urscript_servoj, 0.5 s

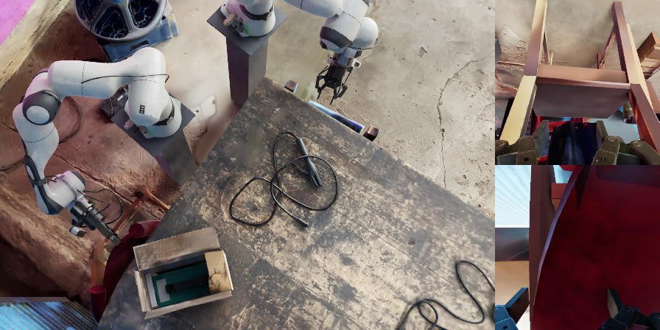R joints 38 -79 -144 -112 42 126 -70, 188 -724 -65, 99 -2 -10, -10 -1 -99, 88. L joints 10 82 17 -104 -97 111 4, 372 311 -286, 24 -74 -62, 95 31 0, 57. Camera 671 -555 2015, -15 18 -97, 75 66 0
servoj([0.6619, -1.3764, -2.5164, -1.9542, 0.7262, 2.1999, -1.2158]) # right
rq_move(0) # right
servoj([0.1672, 1.4291, 0.2904, -1.8224, -1.6947, 1.9302, 0.0768]) # left
rq_move(89) # left

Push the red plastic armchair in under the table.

servoj([0.6746, -1.3785, -2.5201, -1.9454, 0.7243, 2.2003, -1.2085]) # right
rq_move(90) # left
